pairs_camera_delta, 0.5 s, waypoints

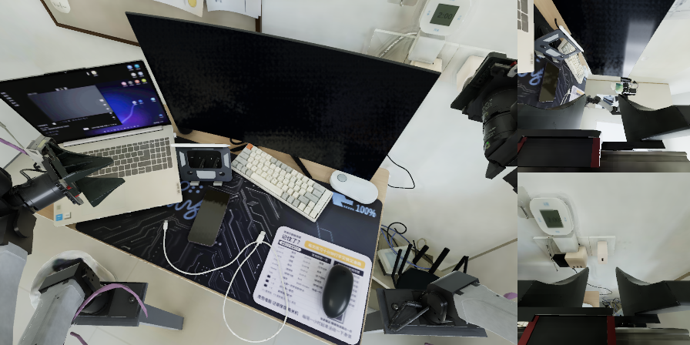R 403 -154 474, 39 -77 51, 92 32 -23, 56. L -303 -3 554, 72 -52 45, 9 -58 -81, 67. Camera 717, -2 -54 -84

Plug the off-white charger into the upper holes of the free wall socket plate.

R: position x=-1 y=+3 z=-3 rotation rx=-0.3 ry=-0.4 rz=-0.1 grip=+1 | L: position x=+0 y=+0 z=+0 rotation rx=+0.1 ry=+0.0 rz=+0.1 grip=+1
